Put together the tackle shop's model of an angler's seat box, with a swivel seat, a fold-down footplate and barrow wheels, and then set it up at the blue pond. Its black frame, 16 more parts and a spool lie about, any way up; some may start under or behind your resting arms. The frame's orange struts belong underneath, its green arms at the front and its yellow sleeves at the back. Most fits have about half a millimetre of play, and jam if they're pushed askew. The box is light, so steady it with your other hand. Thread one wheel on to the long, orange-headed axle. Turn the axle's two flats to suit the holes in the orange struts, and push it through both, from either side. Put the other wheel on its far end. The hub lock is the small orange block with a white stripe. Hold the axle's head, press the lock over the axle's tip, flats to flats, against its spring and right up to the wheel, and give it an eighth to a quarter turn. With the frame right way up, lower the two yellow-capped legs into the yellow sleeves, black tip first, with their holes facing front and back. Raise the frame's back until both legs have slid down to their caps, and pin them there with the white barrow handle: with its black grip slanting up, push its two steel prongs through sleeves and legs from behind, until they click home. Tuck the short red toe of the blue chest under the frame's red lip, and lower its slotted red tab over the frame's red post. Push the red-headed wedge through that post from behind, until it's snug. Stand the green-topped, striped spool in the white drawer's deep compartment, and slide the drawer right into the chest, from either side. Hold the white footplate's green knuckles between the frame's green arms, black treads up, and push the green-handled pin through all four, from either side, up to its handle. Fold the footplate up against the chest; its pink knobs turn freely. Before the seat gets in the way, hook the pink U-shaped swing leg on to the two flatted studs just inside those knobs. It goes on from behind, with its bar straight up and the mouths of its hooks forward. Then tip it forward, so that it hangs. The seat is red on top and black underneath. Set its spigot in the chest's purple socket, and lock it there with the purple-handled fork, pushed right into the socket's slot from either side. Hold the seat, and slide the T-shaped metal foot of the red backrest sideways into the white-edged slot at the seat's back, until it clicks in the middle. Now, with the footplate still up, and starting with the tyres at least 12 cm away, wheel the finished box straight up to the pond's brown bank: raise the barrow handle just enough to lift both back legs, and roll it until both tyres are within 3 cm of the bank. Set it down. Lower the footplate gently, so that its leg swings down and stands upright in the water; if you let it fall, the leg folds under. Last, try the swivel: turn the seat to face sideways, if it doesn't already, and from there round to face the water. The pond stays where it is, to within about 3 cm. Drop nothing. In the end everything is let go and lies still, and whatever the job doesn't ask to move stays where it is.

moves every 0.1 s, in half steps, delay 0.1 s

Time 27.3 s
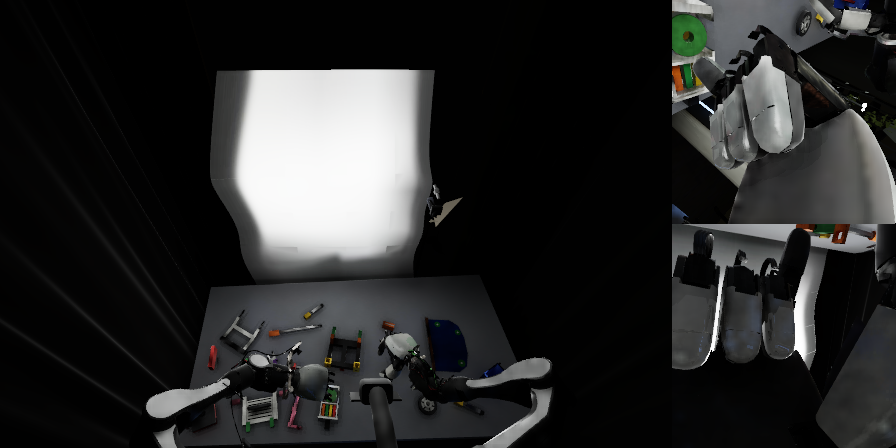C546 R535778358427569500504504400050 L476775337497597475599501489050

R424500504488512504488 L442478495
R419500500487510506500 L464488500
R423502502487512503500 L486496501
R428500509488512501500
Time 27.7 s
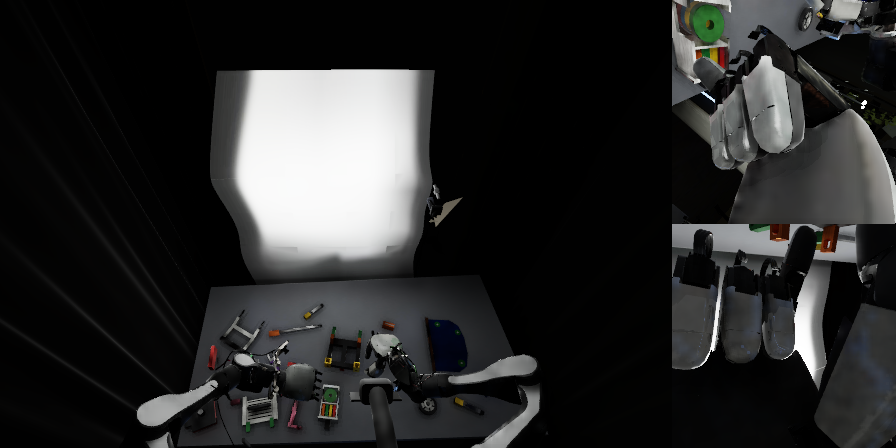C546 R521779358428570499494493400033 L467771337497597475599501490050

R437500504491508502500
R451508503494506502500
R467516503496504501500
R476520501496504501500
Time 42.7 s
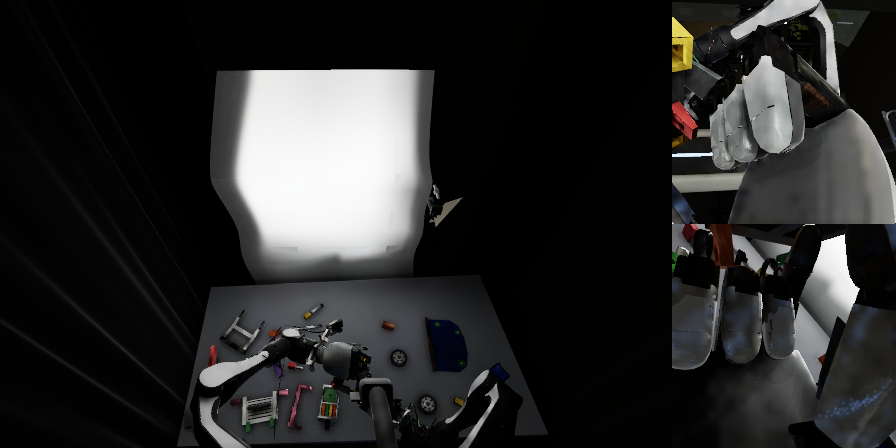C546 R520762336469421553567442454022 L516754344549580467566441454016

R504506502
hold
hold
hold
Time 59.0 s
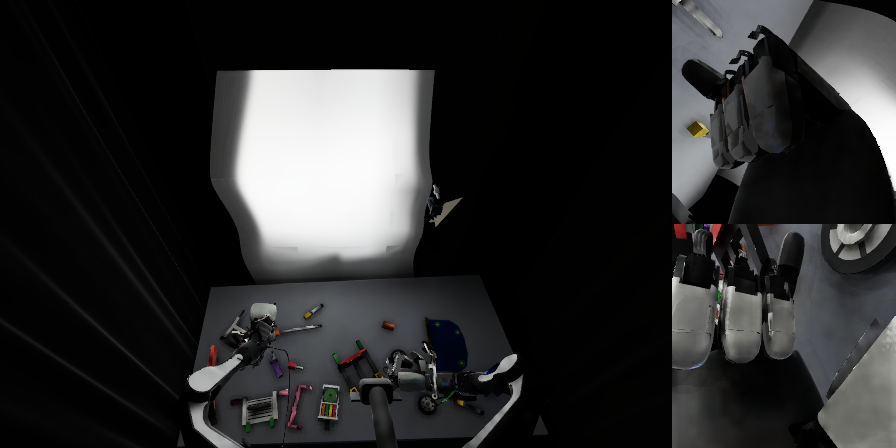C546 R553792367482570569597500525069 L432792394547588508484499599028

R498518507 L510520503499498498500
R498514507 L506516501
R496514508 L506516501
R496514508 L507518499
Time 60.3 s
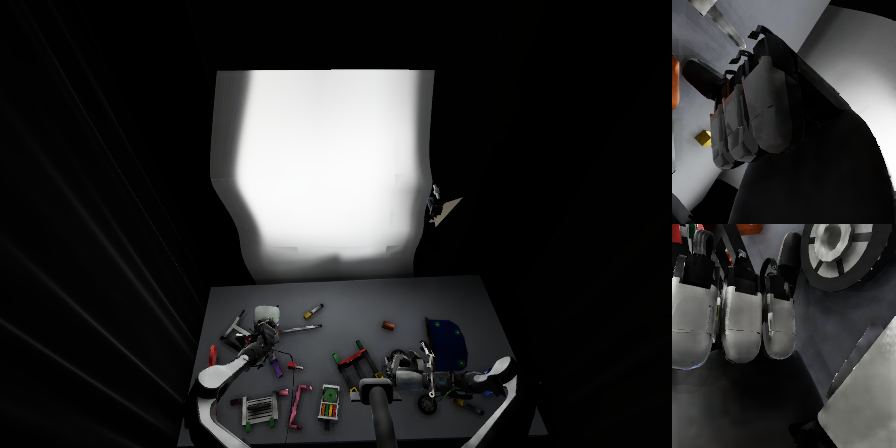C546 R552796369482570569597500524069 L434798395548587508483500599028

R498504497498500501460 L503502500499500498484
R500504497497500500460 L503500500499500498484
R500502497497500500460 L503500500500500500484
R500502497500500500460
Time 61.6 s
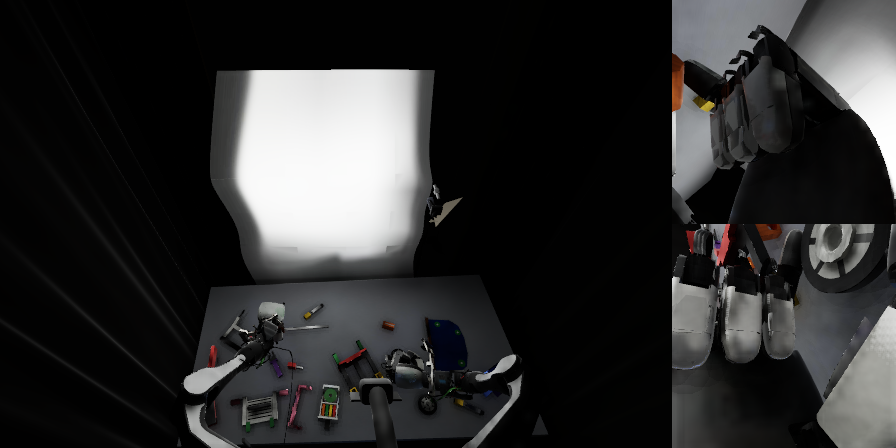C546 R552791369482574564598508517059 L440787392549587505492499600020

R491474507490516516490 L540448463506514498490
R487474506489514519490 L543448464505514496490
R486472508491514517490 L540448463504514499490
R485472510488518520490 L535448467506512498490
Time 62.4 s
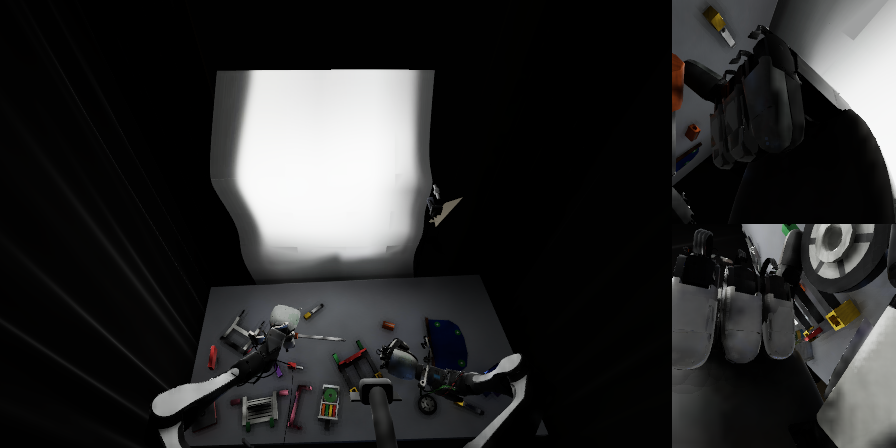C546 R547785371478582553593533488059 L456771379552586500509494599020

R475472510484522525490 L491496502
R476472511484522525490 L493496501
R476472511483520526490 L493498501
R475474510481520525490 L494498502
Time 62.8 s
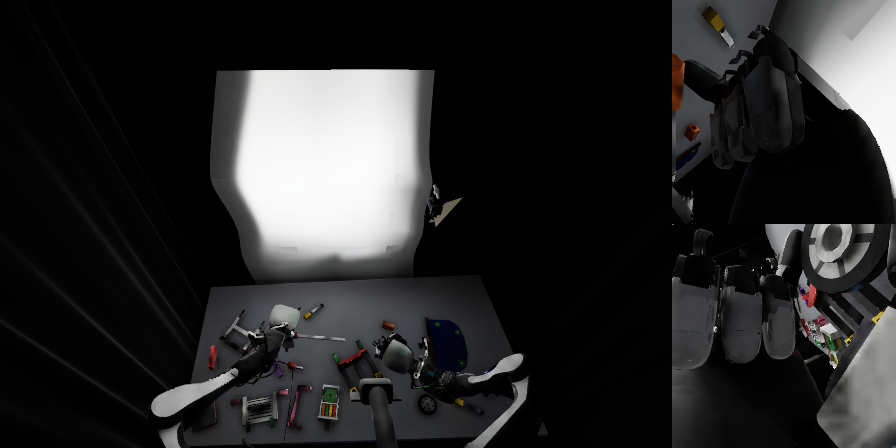C546 R542781372471584545583545468059 L455771379552586501509494599020

R475474510483522524490
R473476511484522525490
R472478510484522525490
R472478512483522524490
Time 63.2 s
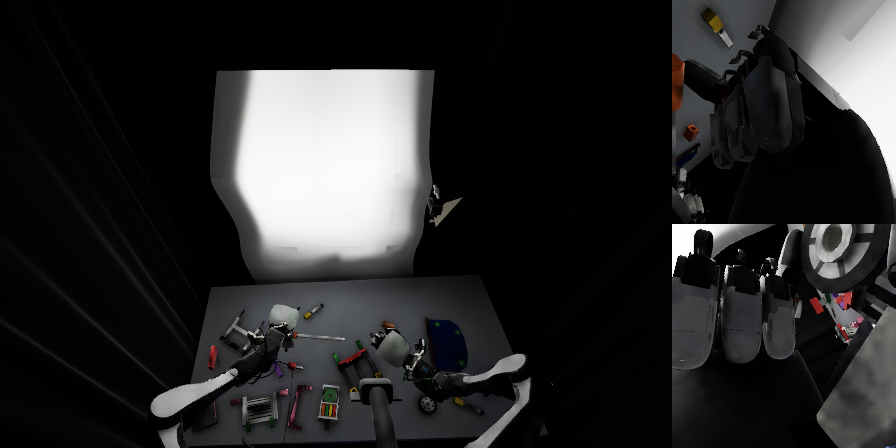C546 R539778374464585539569552450059 L455771379552586501509494599020

R468480508481522525490
R467482510483522526490
R467484510483522526490
R467486510483520526490
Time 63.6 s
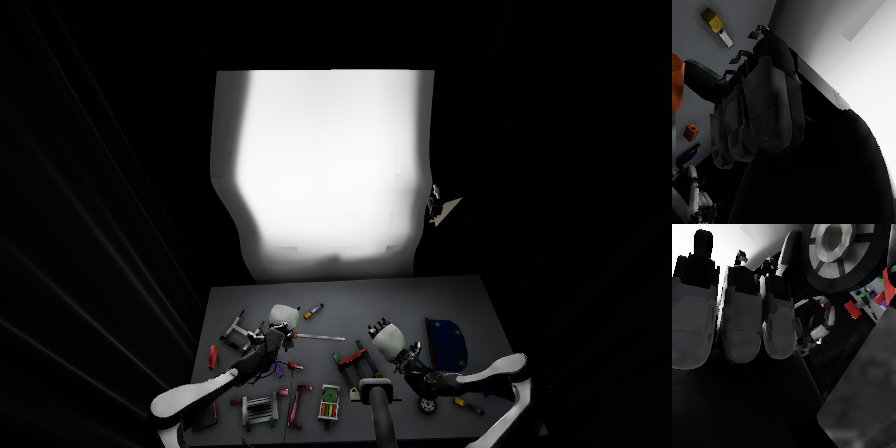C546 R534776376457583534551554433059 L455771379552586501509494599020

R466486509483520526490
R467490510483522524490
R466490512483522524490
R467492513484522525490
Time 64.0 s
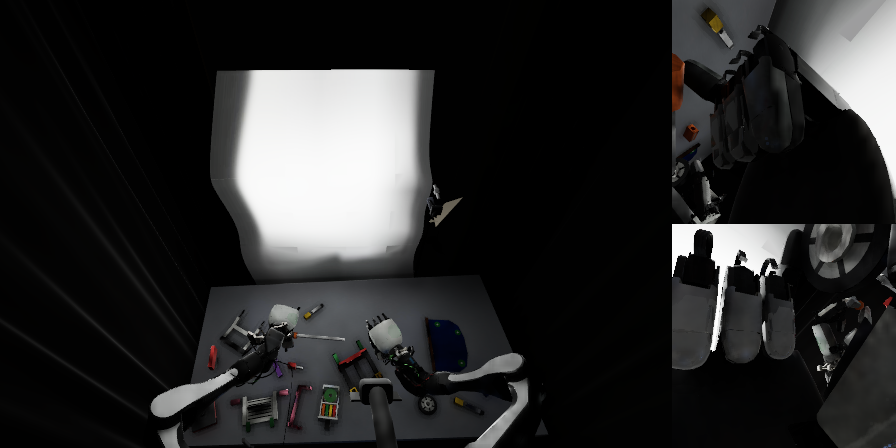C546 R529776378448580530530550419059 L455771379552586501509494599020

R468492515484522525490
R470492514484522525490
R470492514484522525490
R469492512483524526490
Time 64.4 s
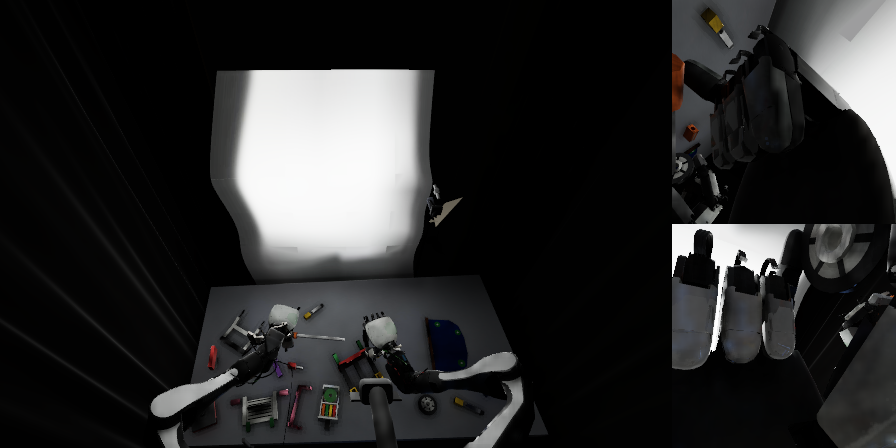C546 R523776379439574528510542410059 L455771379552586501509494599020

R467492513481522525490
R469490512491514515490
R473490511499506506490
R479494509
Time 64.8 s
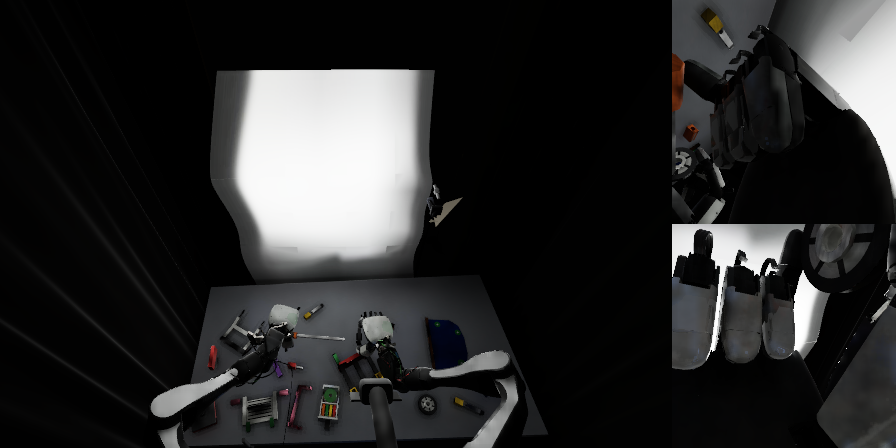C546 R517775380433569528494532406059 L455771379552586501509494599020

R485496507
R487494510501504502490
R487494510
R487494510
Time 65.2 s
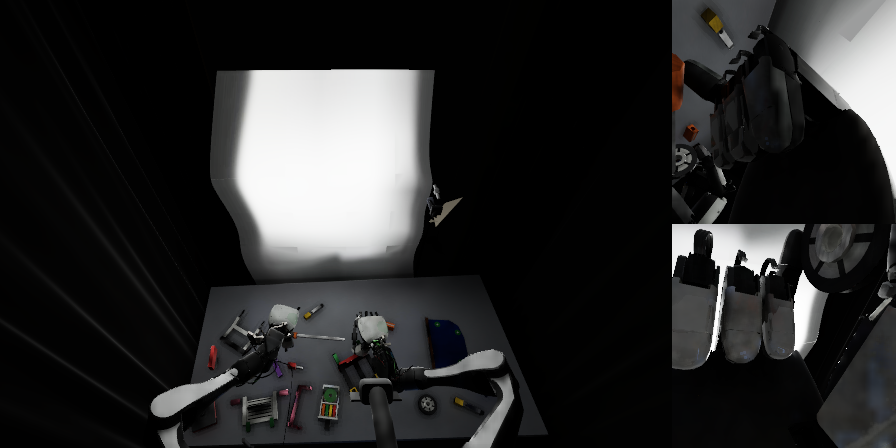C546 R514776380433568528493532405059 L455771379552586501509494599020

R493494508
R501494507
R503494508
R506494508
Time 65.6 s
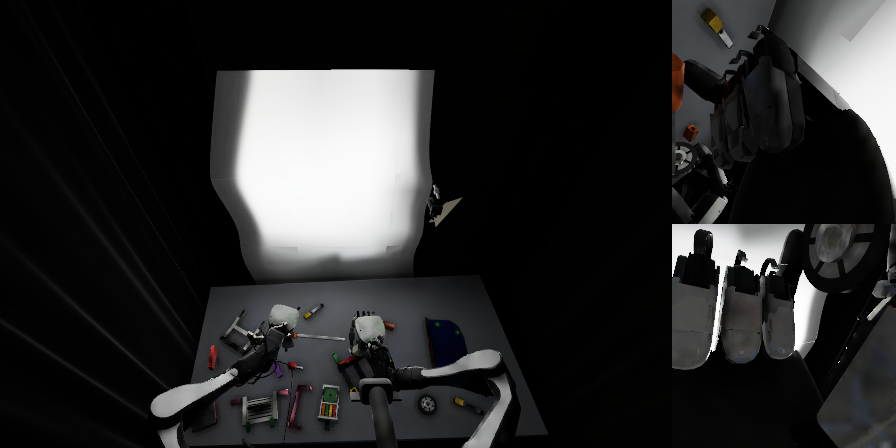C546 R511775380432568528493532405059 L455771379552586501509494599020

R506494508
R506494508
R505494506
R504496505
hold
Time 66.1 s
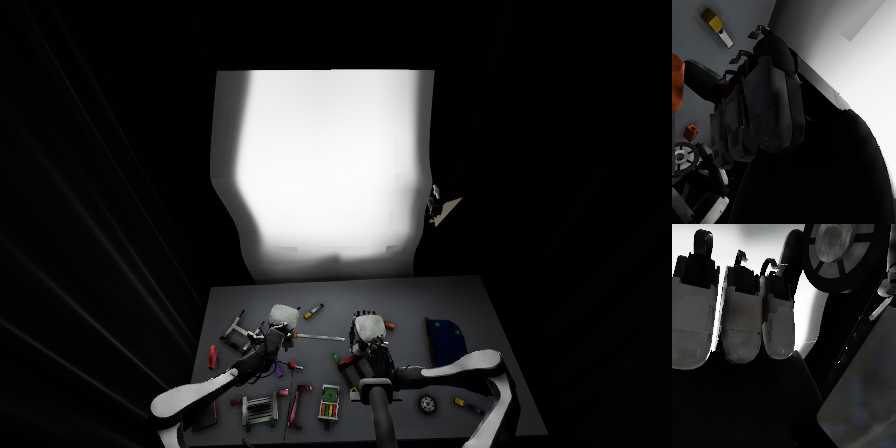C546 R512775381432568529493532406059 L455771379552586501509494599020

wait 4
R496492485
R492482471
R489476463500502503490
R481476456500502503490
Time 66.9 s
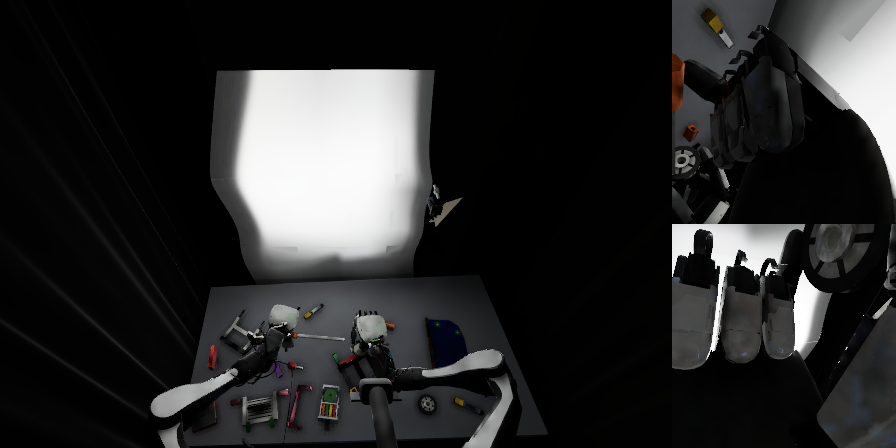C546 R513773379434568531491533406059 L455771379552586501509494599019

R478486472
R474494487
R479498496
R483500498
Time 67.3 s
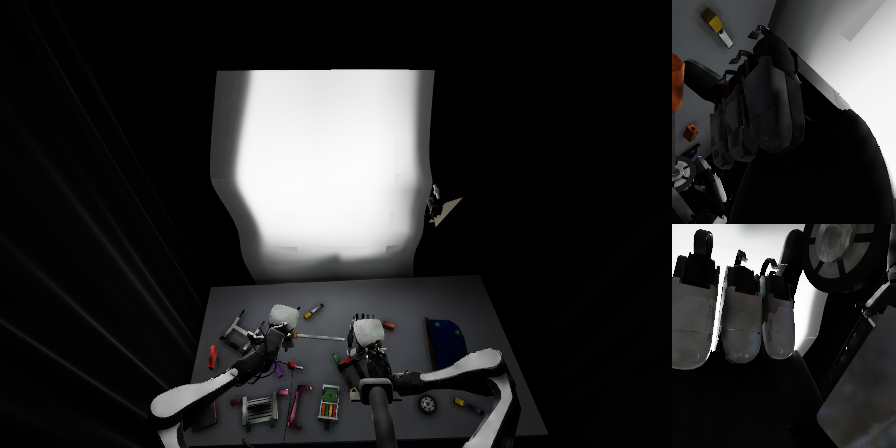C546 R510770375434568532490533406059 L455771379552586501509494599019

R485500497
R485502497
R483502498
R483502498
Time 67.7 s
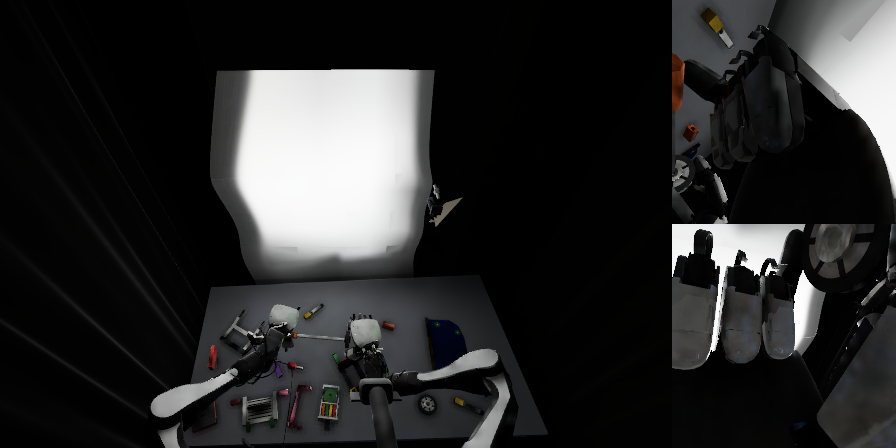C546 R507770375433568531490533406059 L455771379552586501509494599019

R482500499
R487500500
R492500499
R496500498
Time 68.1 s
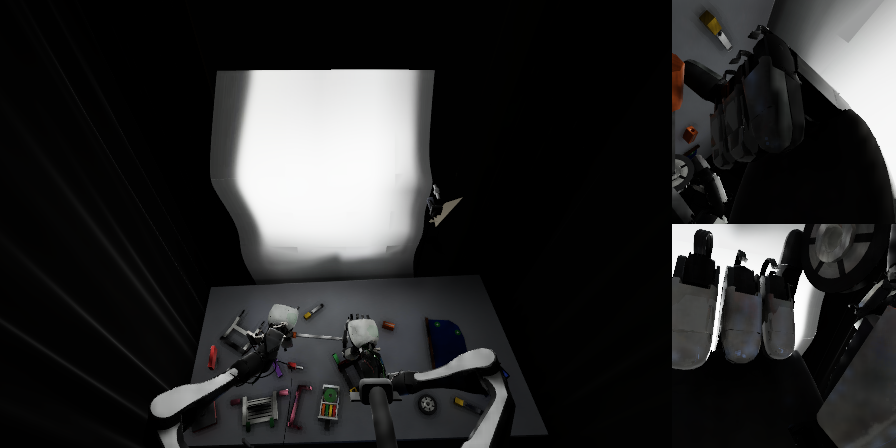C546 R505771375433568531490532406059 L454771380551586501508493599019

R496500498
R496500498
R496500498
hold
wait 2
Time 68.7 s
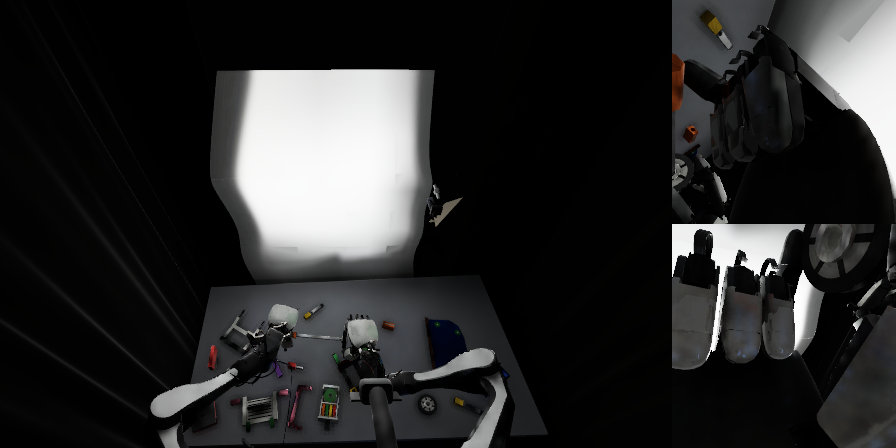C546 R505771375433568530490532406059 L454771380551586501509494599019

hold
R487500503
R474500503
R464500503
R463500501
R474500500
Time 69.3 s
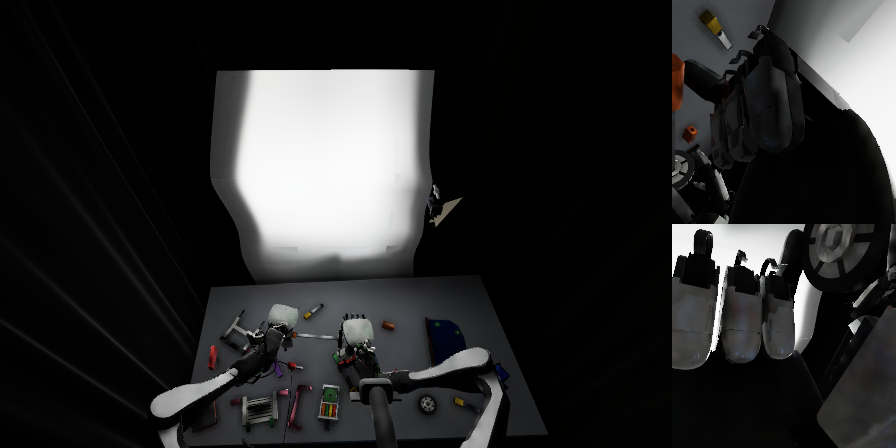C546 R501771375433568531490533406059 L454771380551586501508494599019

R480500501
R483500501
R481500502
R483500501
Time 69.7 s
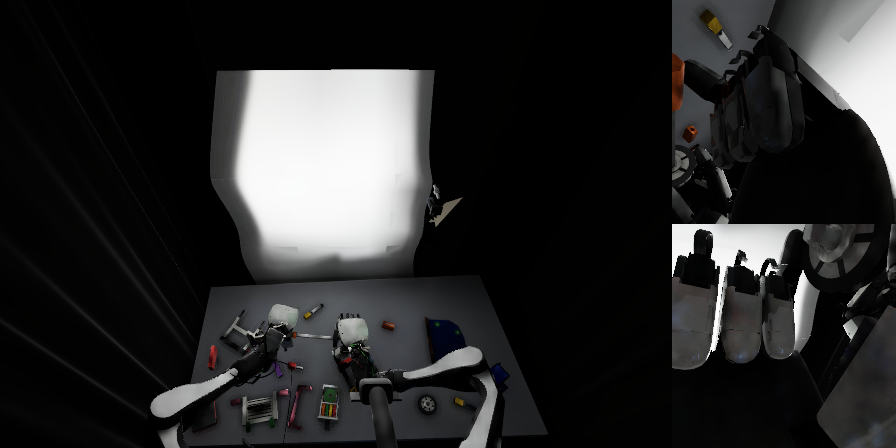C546 R497770376433568530490533406059 L455771380551586501508494599019

R487502500
R488502501
R488500501
R490500500
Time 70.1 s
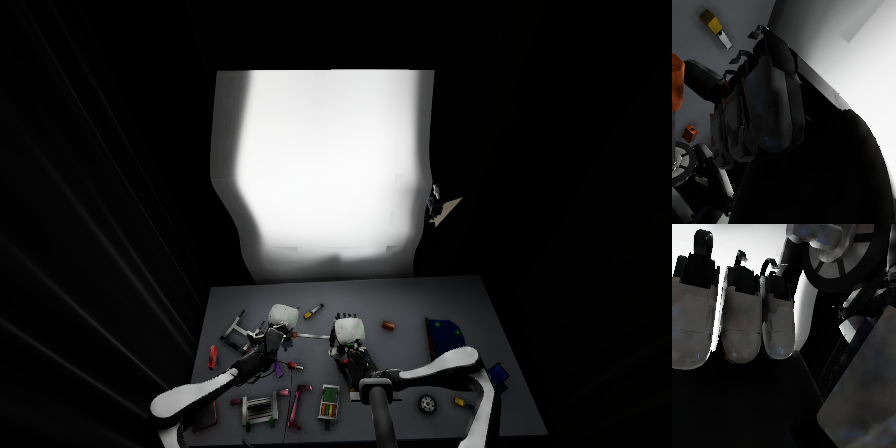C546 R494770376433568530491533406059 L454771380551586501508494599019

R494500499
hold
hold
hold
R502500499500500500519
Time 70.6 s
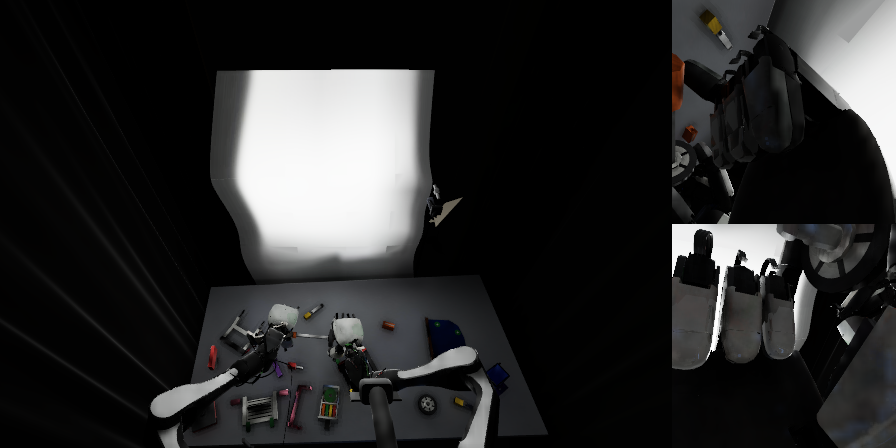C546 R493770376433568530490533406059 L454771380551586501508494599019

R500500500500500500519
R501502502499500498516
R502502499499500498509
R502500499500500500507
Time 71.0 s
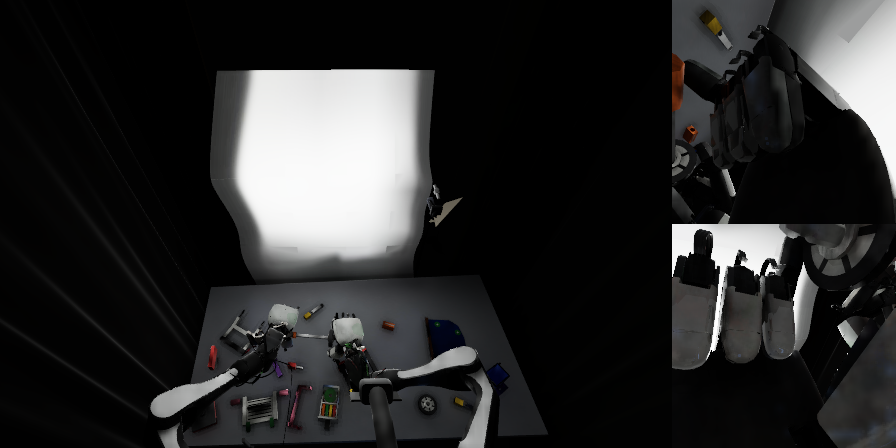C546 R493770376433568531490533406065 L454771380551586501508494599019

R500500500500500500505
R500502500500500500505
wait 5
R511476489500494497500
R520450477502488496500
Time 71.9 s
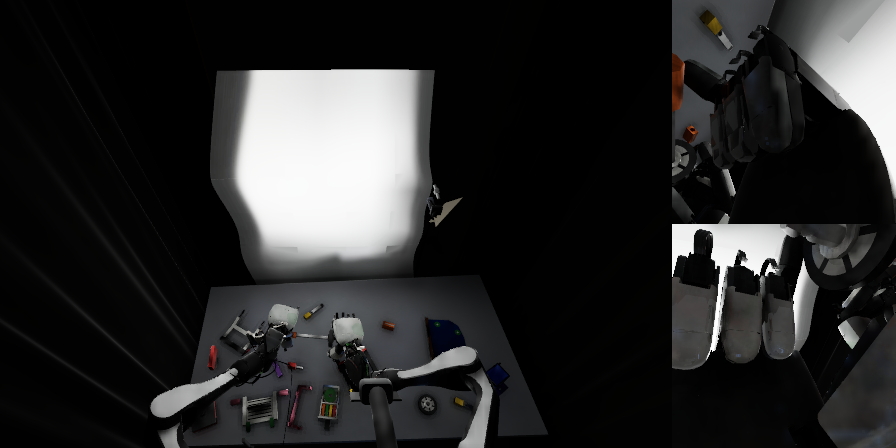C546 R493770376433568531490533406067 L454771380551586501508494599019

R525454480503478495500
R523470487505468491500
R525490490504466486500
R528498493504466486500
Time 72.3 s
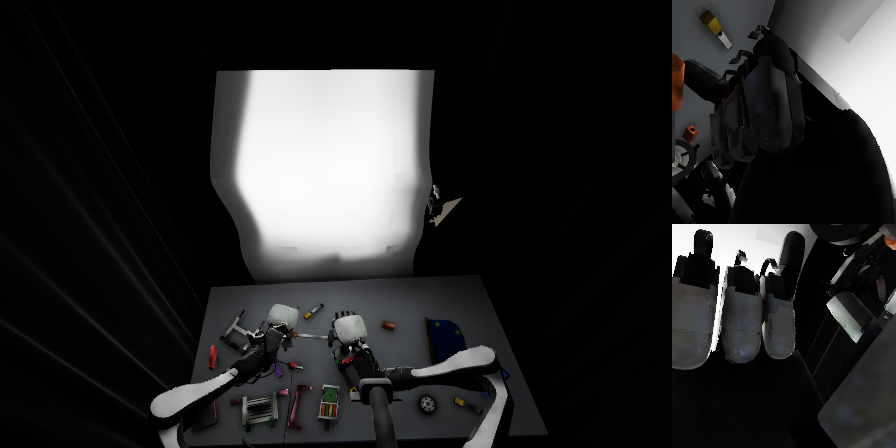C546 R496763372432571521509535407067 L454771380551586501508494599019

R528504493504466486500
R530510496504466486500
R530512496504466486493
R528516496506466485493
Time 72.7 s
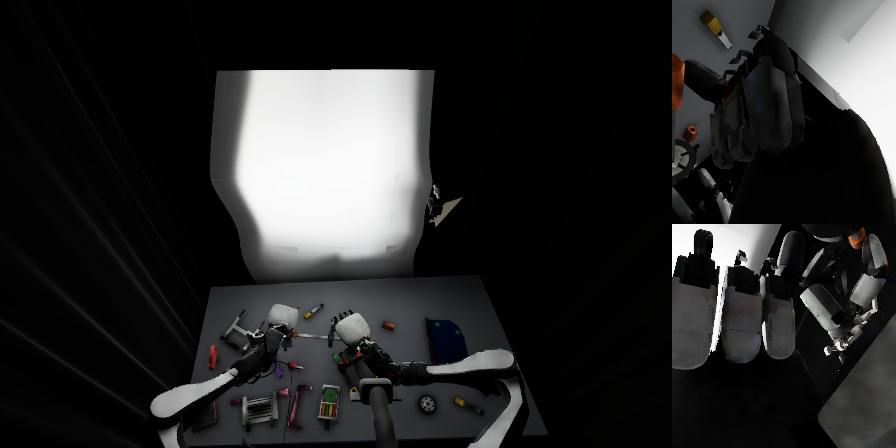C546 R498763369434575506535537414067 L454771380551586501508494599019

R530516499506468485486
R529520498505468483488
R528522496505468483481
R526522497505470483486
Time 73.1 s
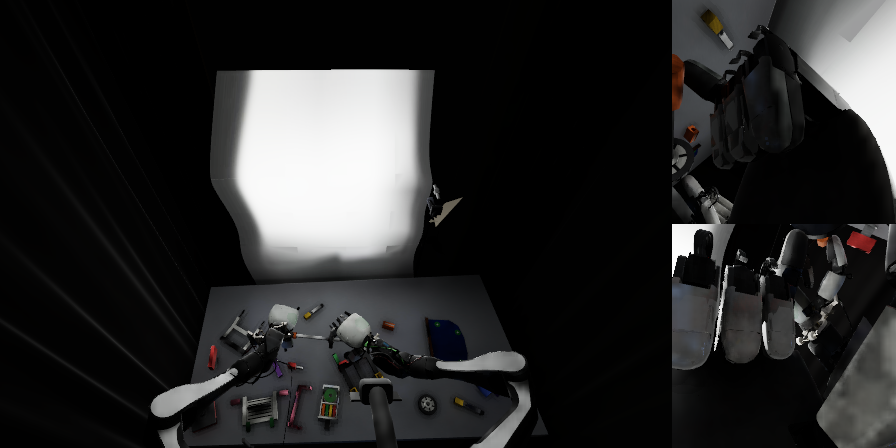C546 R500765367440579494557538427055 L455771380551586501509494599019

R524520501505472483481
R522516503506474485487
R519512505506476488493
R517510505507476489500
